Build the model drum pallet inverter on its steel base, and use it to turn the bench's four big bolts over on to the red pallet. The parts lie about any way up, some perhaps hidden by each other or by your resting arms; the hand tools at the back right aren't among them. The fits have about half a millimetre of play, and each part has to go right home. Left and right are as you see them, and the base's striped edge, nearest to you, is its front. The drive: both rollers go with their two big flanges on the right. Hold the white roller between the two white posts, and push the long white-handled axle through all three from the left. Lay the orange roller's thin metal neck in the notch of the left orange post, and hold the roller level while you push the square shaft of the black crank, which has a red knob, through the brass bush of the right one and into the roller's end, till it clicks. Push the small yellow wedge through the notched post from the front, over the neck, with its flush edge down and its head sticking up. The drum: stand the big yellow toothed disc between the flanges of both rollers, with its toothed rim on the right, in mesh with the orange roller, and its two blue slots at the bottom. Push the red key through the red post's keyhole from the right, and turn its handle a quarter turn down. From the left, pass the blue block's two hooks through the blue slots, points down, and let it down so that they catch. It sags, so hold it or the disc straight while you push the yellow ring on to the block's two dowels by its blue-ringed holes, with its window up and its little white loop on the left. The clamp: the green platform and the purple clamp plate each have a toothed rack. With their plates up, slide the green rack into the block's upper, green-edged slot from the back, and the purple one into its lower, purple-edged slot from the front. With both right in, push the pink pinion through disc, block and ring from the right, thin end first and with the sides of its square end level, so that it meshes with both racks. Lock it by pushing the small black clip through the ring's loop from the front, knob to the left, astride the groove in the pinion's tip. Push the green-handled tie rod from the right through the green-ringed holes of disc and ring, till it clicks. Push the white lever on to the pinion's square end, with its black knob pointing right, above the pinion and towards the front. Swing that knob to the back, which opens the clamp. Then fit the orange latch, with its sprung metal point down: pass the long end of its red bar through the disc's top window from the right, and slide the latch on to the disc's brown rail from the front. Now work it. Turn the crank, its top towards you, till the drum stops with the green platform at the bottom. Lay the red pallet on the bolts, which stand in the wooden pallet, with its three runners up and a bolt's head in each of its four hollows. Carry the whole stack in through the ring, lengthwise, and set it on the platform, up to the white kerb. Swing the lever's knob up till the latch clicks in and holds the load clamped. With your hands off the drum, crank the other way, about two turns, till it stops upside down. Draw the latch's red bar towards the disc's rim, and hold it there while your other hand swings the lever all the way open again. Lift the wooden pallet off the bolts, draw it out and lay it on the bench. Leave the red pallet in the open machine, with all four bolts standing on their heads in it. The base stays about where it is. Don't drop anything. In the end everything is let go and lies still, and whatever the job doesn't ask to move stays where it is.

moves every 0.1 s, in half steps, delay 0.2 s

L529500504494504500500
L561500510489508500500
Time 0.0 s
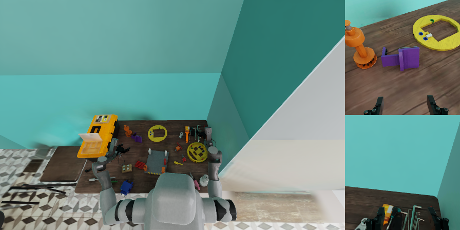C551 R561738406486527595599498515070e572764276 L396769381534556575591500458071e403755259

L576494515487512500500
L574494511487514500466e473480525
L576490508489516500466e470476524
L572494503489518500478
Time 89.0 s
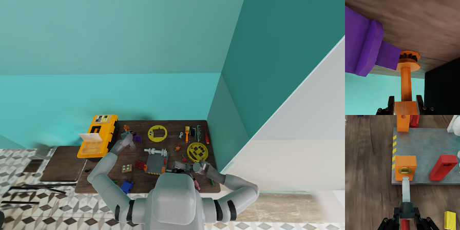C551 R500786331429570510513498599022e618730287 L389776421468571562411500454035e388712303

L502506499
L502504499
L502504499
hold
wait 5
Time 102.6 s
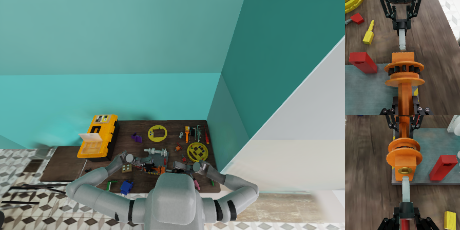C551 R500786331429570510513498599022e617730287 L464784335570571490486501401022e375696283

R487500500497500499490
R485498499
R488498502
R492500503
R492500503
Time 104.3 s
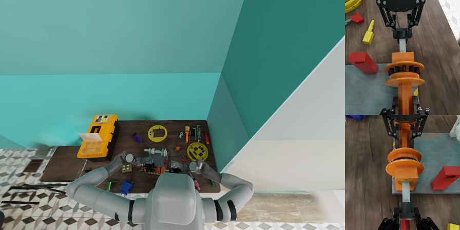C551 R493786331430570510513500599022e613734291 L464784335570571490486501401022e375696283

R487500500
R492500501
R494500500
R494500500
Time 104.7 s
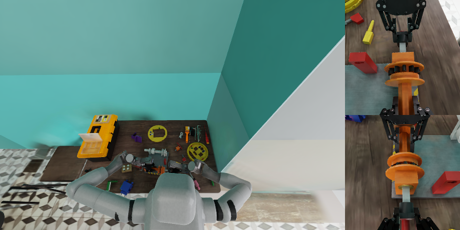C551 R491786332429570510513500599022e611735292 L464784335570571490486501401022e375696283

R492500501
R492500501
R492500501
R492500501
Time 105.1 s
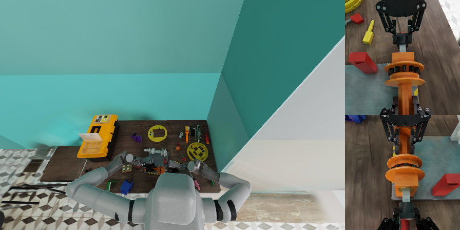C551 R490786332429570510513500599022e610736292 L464784335570571490486501401022e375696283

R492500501
R492498501
R500500500
R500500500
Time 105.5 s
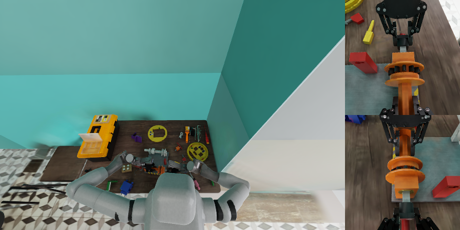C551 R489786332430570510513500599022e610736293 L464784335570571491486501401022e375696283

hold
hold
hold
R498500501
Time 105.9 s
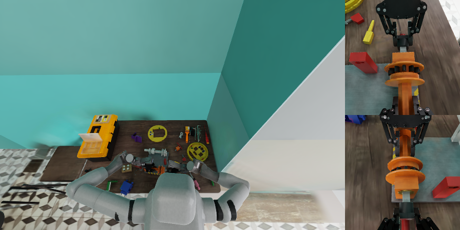C551 R489786332430570510513500599022e610736293 L464784335570571491486501401022e375696283

R496500500
R494500500
R494500500
R496500500
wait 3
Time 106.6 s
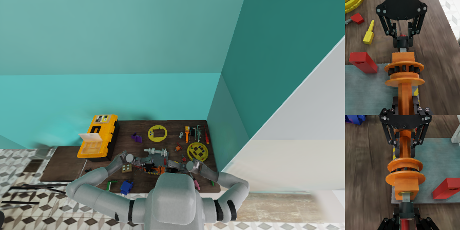C551 R489786332430570510513500599022e609737293 L463784335570571491486501401022e375696283

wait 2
R498500501
R496500501
R494500500
R494500500
R494500500
R494500500
R494500500
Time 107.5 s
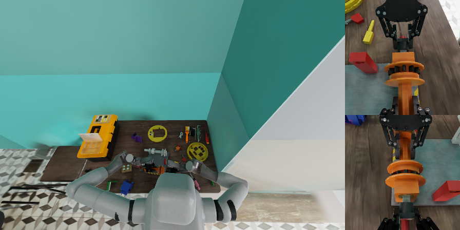C551 R487786332430570510513500599022e608737294 L463784335570571491486501401022e375696283

R494500502
R494500502
R494500500
R494500500
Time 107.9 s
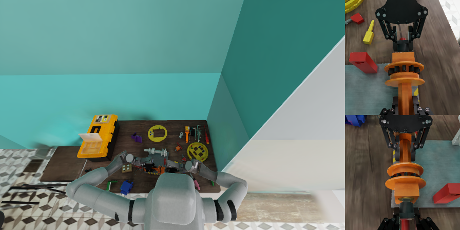C551 R486786332429570509513500599022e607738295 L463784335570571491486501401022e375696283

R494500500
R494500502
R494500502
R496500501
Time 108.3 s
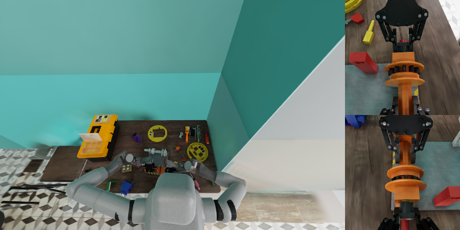C551 R485786333430570510513500599022e606738295 L463784335570571491486501401022e375696283

R500500500
hold
hold
hold
hold
R500498500
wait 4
L500500500500500500514
L500500500500500500512
L500500500500500500509
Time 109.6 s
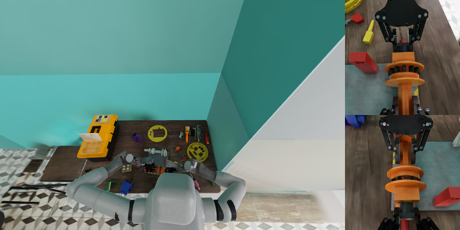C551 R485786333430570510513500599022e606739295 L463784335570571490486501401023e375696283

hold
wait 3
R500500500500500500516 L488488502
R500500500500500500516 L478478504
R500500500500500500513 L464460511
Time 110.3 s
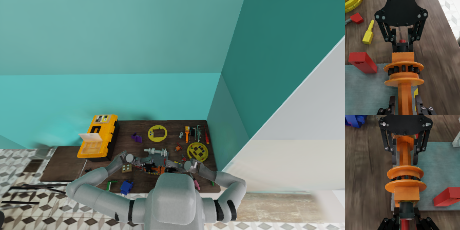C551 R485786333430570510513500599023e606739295 L463784335569571489485500401032e375696282

L455450512
L471466513
L491486510
L499496503
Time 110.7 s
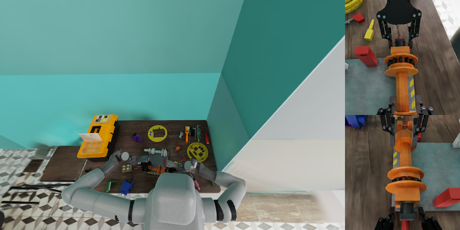C551 R485786332429570510513499599036e606738295 L456777336570571490486500401032e374695277

hold
R513490500
R525478497
R539462496
R547452495
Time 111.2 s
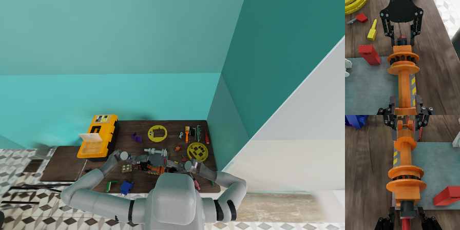C551 R487784332429570509513500599036e608737294 L456777336570571490486500401032e373695276

R550482520502508499500
R549514542501516497500
R545528541499516498500
R545528541500516500493
